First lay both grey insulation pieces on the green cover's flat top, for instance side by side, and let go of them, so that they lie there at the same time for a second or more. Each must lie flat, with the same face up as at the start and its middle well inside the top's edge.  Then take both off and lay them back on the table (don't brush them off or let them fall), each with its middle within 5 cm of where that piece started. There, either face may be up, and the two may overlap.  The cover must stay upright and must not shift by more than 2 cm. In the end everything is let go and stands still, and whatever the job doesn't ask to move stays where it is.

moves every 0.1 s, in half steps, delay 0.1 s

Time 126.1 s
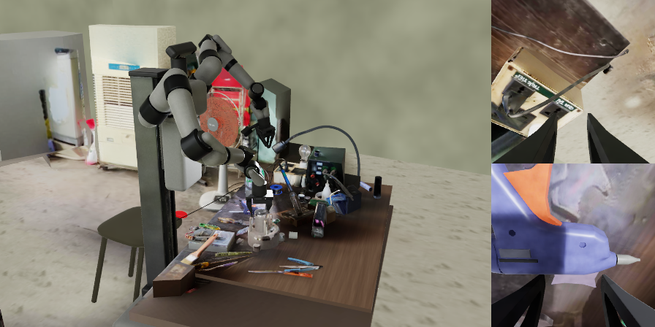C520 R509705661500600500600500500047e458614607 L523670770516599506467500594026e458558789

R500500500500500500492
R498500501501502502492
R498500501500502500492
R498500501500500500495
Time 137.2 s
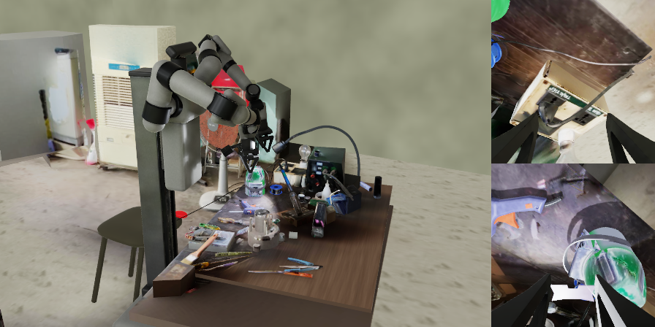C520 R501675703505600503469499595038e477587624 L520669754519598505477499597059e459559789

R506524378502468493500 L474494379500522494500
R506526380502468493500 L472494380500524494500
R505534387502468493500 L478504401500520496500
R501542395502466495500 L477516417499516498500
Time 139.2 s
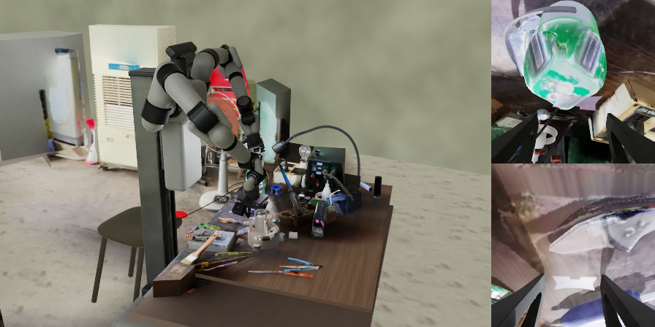C520 R505704656510598515416500555048e463591610 L513674723526597501497499600060e475569788

R500436478e492424507
R497426474e487412511 Le501488491
R504432477 Le502488489
R508446488 L513496501
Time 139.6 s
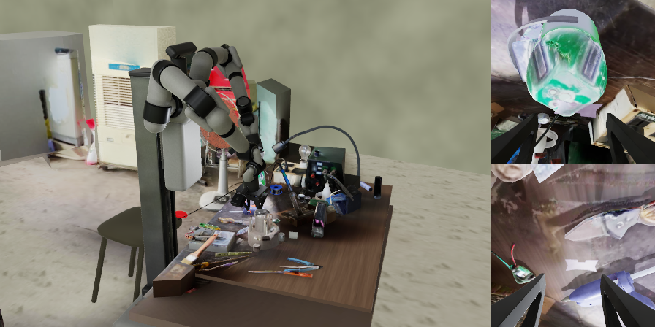C520 R505692652511598514416502555048e461580610 L511675722524597501497500600060e475569787

R498474494 L511496500
R496490501 L493504505
R497496503 L491506504
R495498504
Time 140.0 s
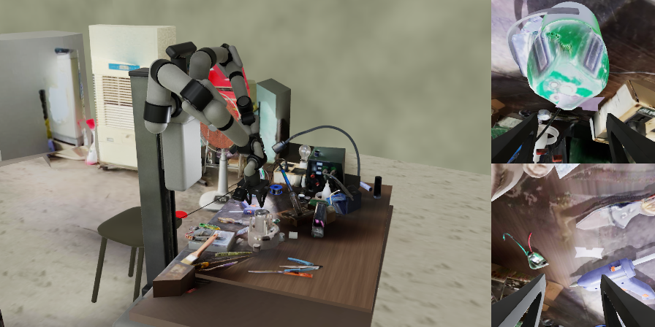C520 R506687650512598514416503555048e459575610 L513674722526597501497500600060e475568787

R498498505
Re505494507
hold
hold
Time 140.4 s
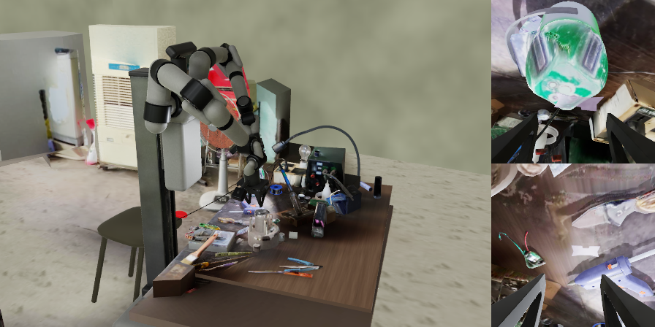C520 R505687651511598515417501555048e459575611 L513674722526597501497500600060e475568786

hold
hold
hold
hold
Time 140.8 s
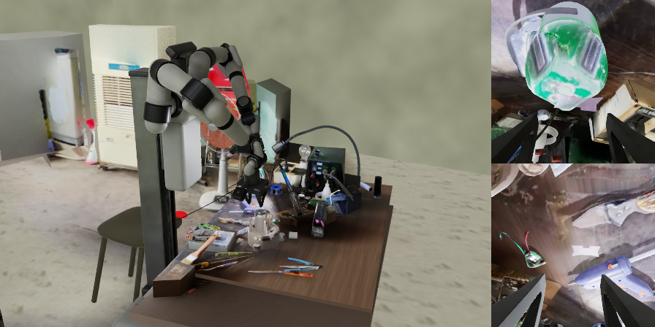C520 R506687651511598515417501555048e459575611 L513674722526597501497500600060e475568786

hold
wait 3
L501502502500508500500
L501504504500516500500
L503508503500522500500
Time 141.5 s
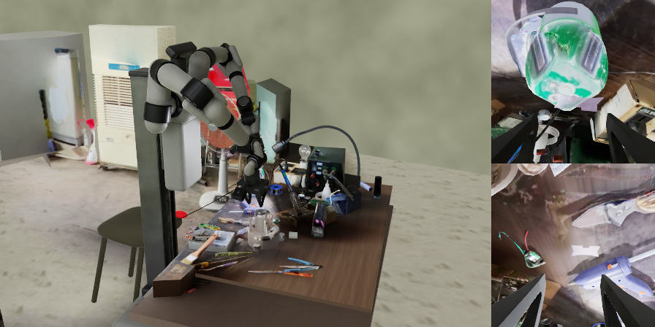C520 R506687651511598515416501555048e459575611 L513675722526597500500500600060e475568786

L503510503500520500500
L501510502502516499500
L500510500502512499500
L497508499501508502500
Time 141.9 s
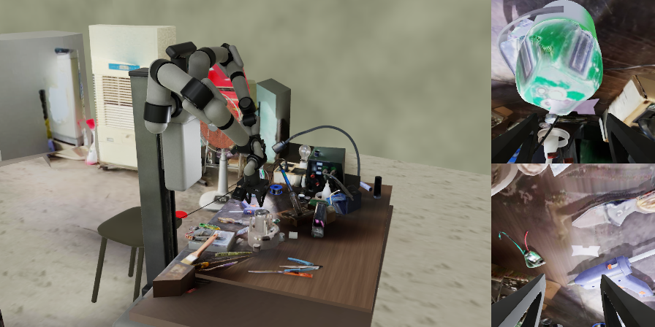C520 R506687651511598515416501555048e459575611 L514676723526596497512500599060e476568786

L498504501
hold
hold
hold
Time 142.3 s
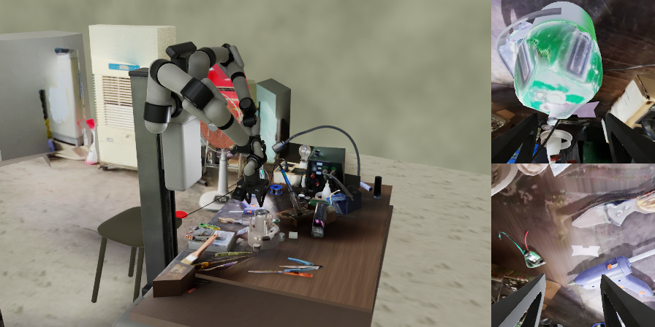C520 R506687651511598515416501555048e459575611 L514677723526597497514500599060e476568786

L498502501
L500504500
L500502500500500500495
L500502500500500500495
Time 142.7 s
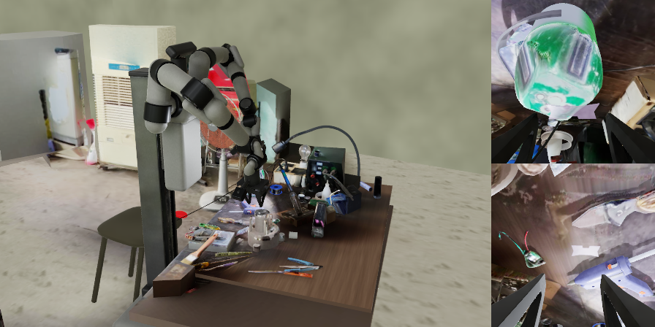C520 R506687651511598515416501555048e459575611 L513677723525597496514500599059e476568786

L501500502499500498492
L501502502502500499492
L498502501500500500492
L498502501500500500492
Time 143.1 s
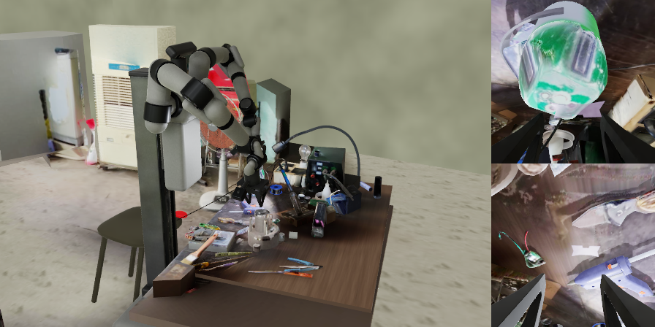C520 R506687651511598515416501555048e459575611 L514677723526597496515500599048e476568786

L499502503500500500492
L499502503500500500492
L499502503501500502492
L496502501501500502493
